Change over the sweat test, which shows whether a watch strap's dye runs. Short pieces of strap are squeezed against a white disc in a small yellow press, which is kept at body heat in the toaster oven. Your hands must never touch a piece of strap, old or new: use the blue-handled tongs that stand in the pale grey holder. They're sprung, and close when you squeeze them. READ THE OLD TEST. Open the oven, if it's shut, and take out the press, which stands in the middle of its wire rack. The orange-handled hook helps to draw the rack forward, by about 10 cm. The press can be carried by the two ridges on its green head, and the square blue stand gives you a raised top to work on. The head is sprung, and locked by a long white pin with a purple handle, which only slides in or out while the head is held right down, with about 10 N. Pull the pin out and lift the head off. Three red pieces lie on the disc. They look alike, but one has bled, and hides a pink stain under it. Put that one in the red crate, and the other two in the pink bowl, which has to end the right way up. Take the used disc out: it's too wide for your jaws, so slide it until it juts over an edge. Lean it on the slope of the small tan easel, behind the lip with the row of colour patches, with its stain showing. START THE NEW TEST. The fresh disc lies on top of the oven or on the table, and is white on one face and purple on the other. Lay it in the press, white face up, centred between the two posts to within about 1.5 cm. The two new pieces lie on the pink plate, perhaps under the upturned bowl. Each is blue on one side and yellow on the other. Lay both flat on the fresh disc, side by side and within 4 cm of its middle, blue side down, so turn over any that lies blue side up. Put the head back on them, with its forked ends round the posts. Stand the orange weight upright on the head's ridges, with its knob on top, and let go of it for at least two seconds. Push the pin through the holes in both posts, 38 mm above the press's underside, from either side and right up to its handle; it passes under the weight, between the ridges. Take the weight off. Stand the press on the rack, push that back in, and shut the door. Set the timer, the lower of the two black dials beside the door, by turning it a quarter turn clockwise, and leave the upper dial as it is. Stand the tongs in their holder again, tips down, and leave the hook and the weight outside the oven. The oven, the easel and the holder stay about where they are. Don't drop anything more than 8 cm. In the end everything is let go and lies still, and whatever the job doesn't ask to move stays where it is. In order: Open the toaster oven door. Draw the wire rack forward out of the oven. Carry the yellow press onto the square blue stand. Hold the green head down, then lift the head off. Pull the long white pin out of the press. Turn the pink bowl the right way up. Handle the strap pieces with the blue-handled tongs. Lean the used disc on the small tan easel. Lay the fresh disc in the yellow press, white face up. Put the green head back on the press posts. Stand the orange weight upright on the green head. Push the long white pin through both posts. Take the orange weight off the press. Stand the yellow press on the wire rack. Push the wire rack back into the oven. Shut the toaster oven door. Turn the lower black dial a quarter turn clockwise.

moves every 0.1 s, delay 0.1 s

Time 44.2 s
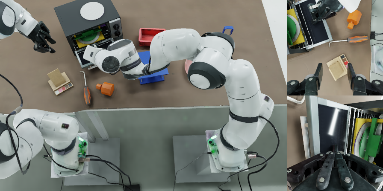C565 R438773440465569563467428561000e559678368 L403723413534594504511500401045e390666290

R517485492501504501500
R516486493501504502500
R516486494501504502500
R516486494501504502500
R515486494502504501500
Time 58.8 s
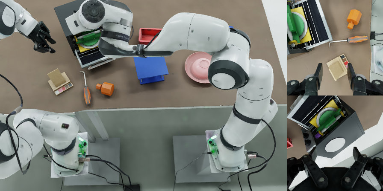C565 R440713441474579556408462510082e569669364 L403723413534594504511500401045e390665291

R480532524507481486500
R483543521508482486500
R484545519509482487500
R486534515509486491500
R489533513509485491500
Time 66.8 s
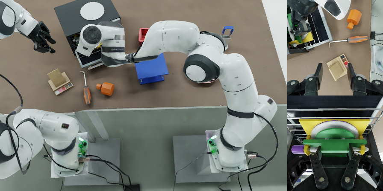C565 R430758455474577559408500460062e557688378 L403723413534594504511500401045e390665291

R501485501
R500485503
R504485494
R508484485
R513484476
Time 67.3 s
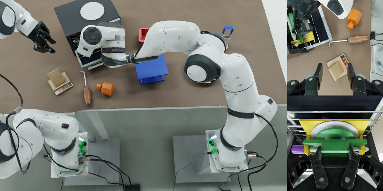C565 R431758453475577559408501460062e558685376 L403723413534594504511500401045e390665291

R515483471
R523482468
R529481468500500502490
R525482477
R531481483500501502490
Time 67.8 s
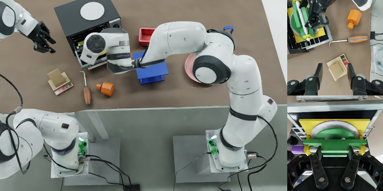C565 R438757442477578559408502461062e564677371 L403723413534594504511500401045e390665291

R536480486500502502490
R540480485500503503490
R531481488500502503490
R532480485500502503490
R533480484500502503490
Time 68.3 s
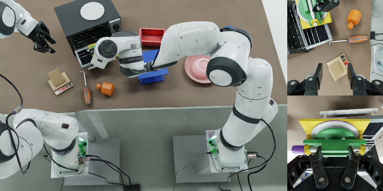C565 R453756438479578560406502465062e573668364 L403723413534594504511500401045e390665291

R537479482500502503490
R528479486500501503490
R530478485500501503490
R532477484500502503490
R536478483501502503490
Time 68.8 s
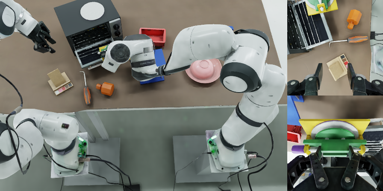C565 R465755433482578560405502468062e580662357 L403723413534594504511500401045e390665291

R526478486501502503490
R528477486501502503490
R529476485501502504490
R533476483502502504490
R525476488502501503490
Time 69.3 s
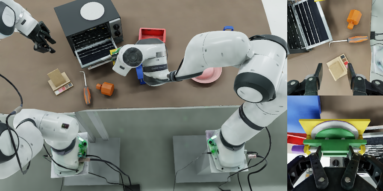C565 R481755427484579560404502472062e589657346 L403723413534594504511500401045e390665291

R527475487502501503490
R529474487502501503490
R533474486502501503490
R525475490503499503490
R526473489503499502490
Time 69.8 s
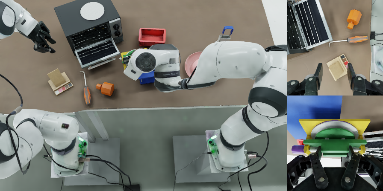C565 R493754422487579560403501478062e597655335 L403723413534594504511500401045e390665291

R528473488503499502490
R532473485503499502490
R522473488503498502490
R518480488503498502490
R515486489503497503490
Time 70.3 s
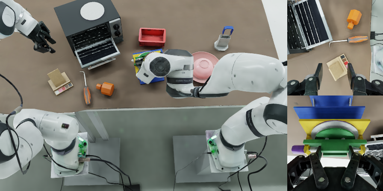C565 R509753418490579561402502482062e606655324 L403723413534594504511500401045e390665291

R506488493502497503490
R499494497502497503490
R491496500502497503490
R486493503503497503490
R485488506504496503490
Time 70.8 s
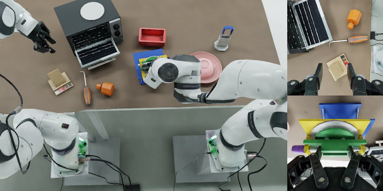C565 R515758414490579560402501483062e609655319 L403723413534594504511500401045e390665291

R483484508504496502490
R482481509505496502490
R482480509505496502490
R482480509505497502490
R482480509505497502490
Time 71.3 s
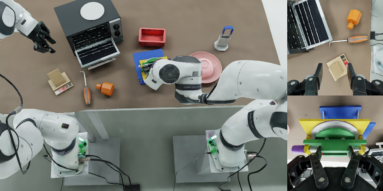C565 R515759414489579560402500482062e609655319 L403723413534594504511500401045e390665291

R484481509504497501490
R487485507503498501490
R492494505
R497504503
R500511501
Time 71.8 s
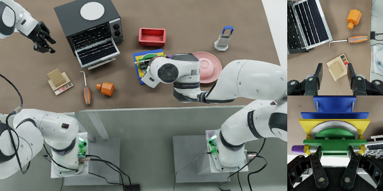C565 R510754416486576563402500479062e608655319 L403723413534594504511500401045e390665291

R500515500
R500515499
R500516498
R500517498
R500515498
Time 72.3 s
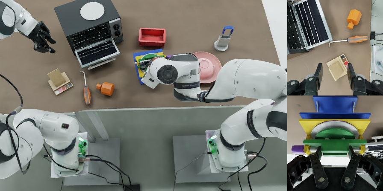C565 R510756417486576564402500479062e607655320 L403723413534594504511500401045e390665291

R500516497
R501516497
R501514497
R501512498
R502510498
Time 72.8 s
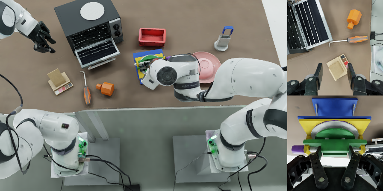C565 R510759417486576564402500479062e605655321 L403723413534594504511500401045e390665291

R502509498
R501508497
R501508497
R501508497
R501506497
R502504498
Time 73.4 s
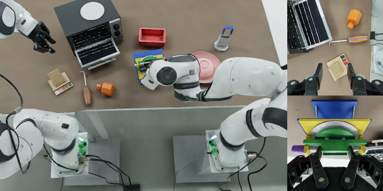C565 R510760417486576563402500479062e605655322 L403723413534594504511500401045e390665291

R502503498
R502503498
R502503498
R502503498
R502503498
R502503498
R502503498
R502503498
R502503498
R502503498499500500520 L514504502500506501537
R502503498499500500520 L529507503500511502537
R502503498499500500520 L541510505499515502535
R501502499499500500514 L550512506499518502523
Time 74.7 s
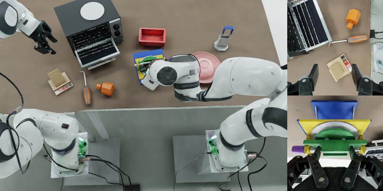C565 R510761416486577563402499479074e605655322 L406724413533594502506500400065e390665292

R499498501 L553513508499519501511
R498496502 L550512510500519500500
R497496502 L550511511500519500500
R497496502 L550511511500519500500
R497496502 L548509510500518499500
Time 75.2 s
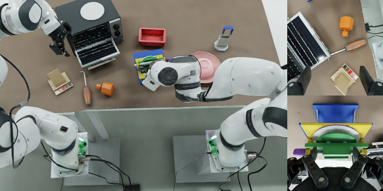C565 R511762416486577562402499479082e605655322 L424729415528596491480497402082e389661302

R498496502 L550510510500518499500
R498497501 L551510510500519498500
L549509510500518498500
R501492494 L550510510499518498500
R503485487 L551510510499518498500
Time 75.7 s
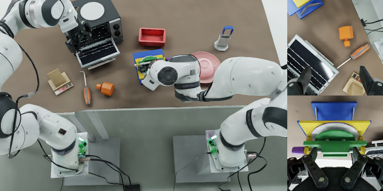C565 R510761416486577562402499479082e605655322 L439733417525595484459495409082e391657312

R505479483 L549510510499518498500
R510474484499503501460 L551510510499518498500
R514474486498506504460 L552510510499519497500
R517477488496507506461 L550510509499518497500
R519485492494508507478 L551510509498518497500
